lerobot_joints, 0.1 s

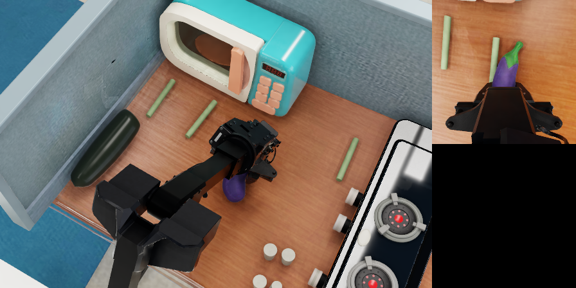R joints -1 26 13 14 43 -17, 368 25 23, 13 19 -97, 12 -98 -17, 33. Camera -11 -160 857, 42 25 -87, 51 -86 0
{"j1.pos": -0.9, "j2.pos": 25.8, "j3.pos": 13.5, "j4.pos": 13.9, "j5.pos": 43.4, "j6.pos": -17.0, "grip.pos": 58}

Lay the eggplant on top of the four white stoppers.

{"j1.pos": -2.3, "j2.pos": 23.2, "j3.pos": 13.8, "j4.pos": 13.2, "j5.pos": 46.3, "j6.pos": -17.5, "grip.pos": 46}
